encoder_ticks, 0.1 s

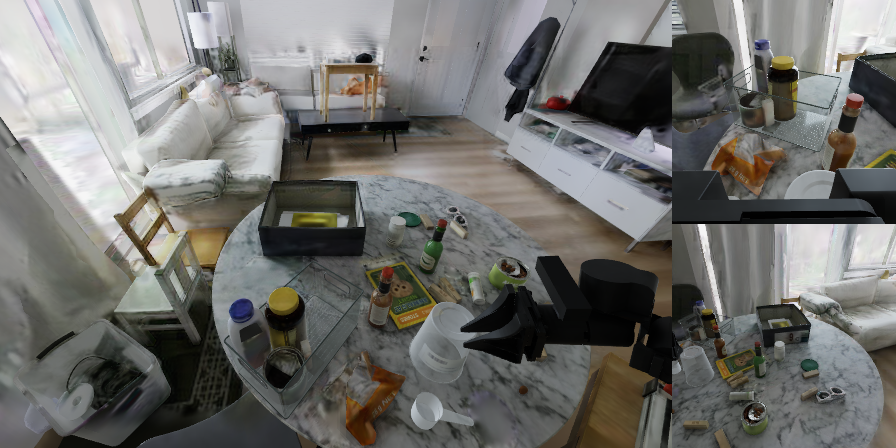R joints -1 77 43 13 -37 -13, 384 89 155, 75 59 -29, 61 -79 0, 26. Camera 358 433 589, 58 -53 -62, -65 -76 3
2040,2927,2536,2194,1631,1898,26

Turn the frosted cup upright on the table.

2038,2968,2483,2342,1620,1930,26
